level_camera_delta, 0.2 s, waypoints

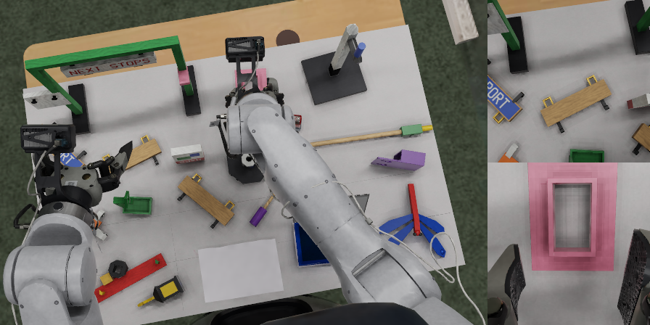R 18 1136 335, -3 86 51, 100 0 6, 58. L -243 928 188, 0 58 82, 100 -3 2, 121. Camera 1186, 0 99 17, 100 0 0

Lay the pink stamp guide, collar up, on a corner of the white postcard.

R498514503499500500499
